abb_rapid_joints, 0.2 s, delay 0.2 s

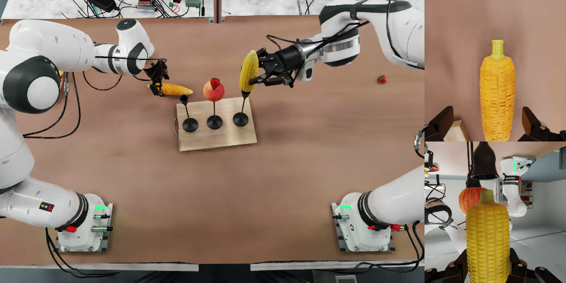R joints 10 13 10 -124 87 89 43, 390 -86 348, -40 92 0, -92 -40 1, 53. L joints -16 28 -9 -116 -10 145 -97, 539 247 53, -5 -17 -98, 99 -16 -2, 89. Camera -102 16 1030, 36 2 -93, 0 -100 -2
T_ROB_R: MoveAbsJ [10.3,12.9,9.5,-124.5,86.9,88.9,43.4], vmax, fine, tool0;
T_ROB_R: g_MoveTo 52.7;
T_ROB_L: MoveAbsJ [-15.8,28.4,-9.2,-116.1,-10.5,145.3,-97.2], vmax, fine, tool0;
T_ROB_L: g_MoveTo 89.4;

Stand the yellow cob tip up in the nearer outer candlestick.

T_ROB_R: MoveAbsJ [10.2,13.7,9.4,-124.4,86.5,89.1,42.2], vmax, fine, tool0;
T_ROB_R: g_MoveTo 12.5;
T_ROB_L: MoveAbsJ [-16.4,32.6,-9.1,-113.5,-10.3,147.8,-97.2], vmax, fine, tool0;
T_ROB_L: g_MoveTo 89.1;
